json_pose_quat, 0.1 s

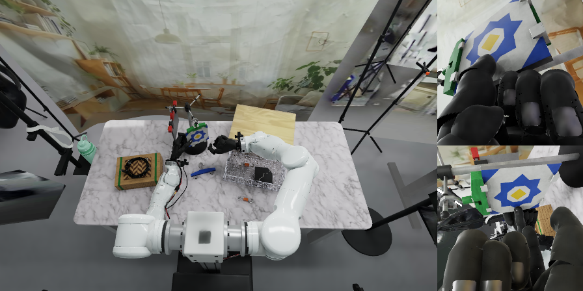R 520 -7 225, 40 53 -75, 33 -85 -42, 30, tips 0 -124 193, 17 -153 190, 11 -119 113, 15 -111 103, 21 -115 96. L 561 128 218, 41 -86 31, 90 43 0, 6, tips -17 148 195, -13 150 194, -11 118 119, -7 115 105, 2 117 92. Camera -141 -50 1289, 52 2 -85, 2 -100 -1
{"right": {"position": [0.520, -0.007, 0.225], "rotation": [0.256, -0.928, -0.108, -0.248], "gripper": 0.030, "thumb": [0.000, -0.124, 0.193], "index": [0.017, -0.153, 0.190], "middle": [0.011, -0.119, 0.113], "ring": [0.015, -0.111, 0.103], "little": [0.021, -0.115, 0.096]}, "left": {"position": [0.561, 0.128, 0.218], "rotation": [0.684, 0.312, 0.498, -0.432], "gripper": 0.006, "thumb": [-0.017, 0.148, 0.195], "index": [-0.013, 0.150, 0.194], "middle": [-0.011, 0.118, 0.119], "ring": [-0.007, 0.115, 0.105], "little": [0.002, 0.117, 0.092]}}

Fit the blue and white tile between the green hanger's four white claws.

{"right": {"position": [0.522, -0.009, 0.224], "rotation": [0.262, -0.931, -0.075, -0.242], "gripper": 0.033, "index": [0.017, -0.152, 0.190]}, "left": {"position": [0.561, 0.129, 0.218], "rotation": [0.684, 0.311, 0.499, -0.432], "gripper": 0.024, "thumb": [-0.018, 0.147, 0.195], "index": [-0.014, 0.152, 0.195]}}
